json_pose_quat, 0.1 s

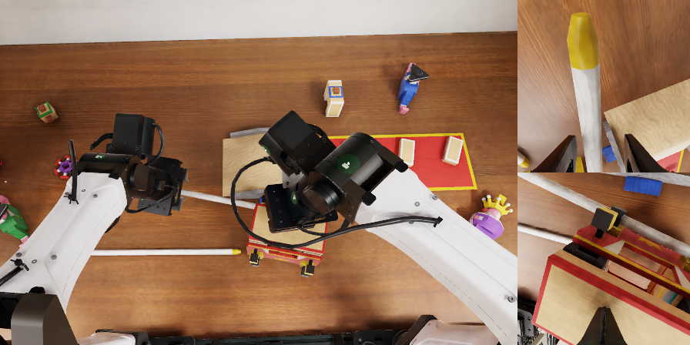R 221 -17 193, 2 26 -97, 16 -95 -25, 0. L 308 175 93, 21 -29 -93, 94 -22 28, 31. Camera 66 30 793, 36 -1 -93, -3 -100 0
{"right": {"position": [0.221, -0.017, 0.193], "rotation": [0.130, -0.988, -0.079, -0.023], "gripper": 0.000}, "left": {"position": [0.308, 0.175, 0.093], "rotation": [0.183, 0.780, 0.599, -0.005], "gripper": 0.031}}

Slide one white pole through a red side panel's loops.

{"right": {"position": [0.217, -0.024, 0.183], "rotation": [0.115, -0.990, -0.078, -0.009]}, "left": {"position": [0.300, 0.178, 0.089], "rotation": [0.179, 0.781, 0.598, -0.024], "gripper": 0.032}}
